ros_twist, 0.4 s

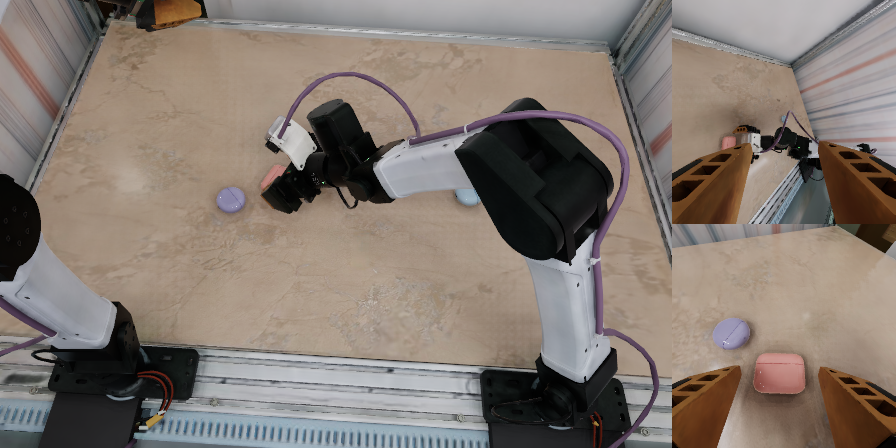R 342 120 39, 32 72 -61, 92 -40 0, 78. L 366 191 358, 39 -78 -49, -29 -61 73, 60. Camera -125 8 716, 48 1 -87, 6 -100 2

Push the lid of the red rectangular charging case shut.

right_twist: {linear: {x: 0.003, y: 0.003, z: 0.038}, angular: {x: 0.04, y: -0.02, z: 0.00}}
right_gripper: {position: 0.079}
left_twist: {linear: {x: 0.000, y: 0.000, z: 0.000}, angular: {x: 0.00, y: 0.00, z: 0.00}}
left_gripper: {position: 0.060}
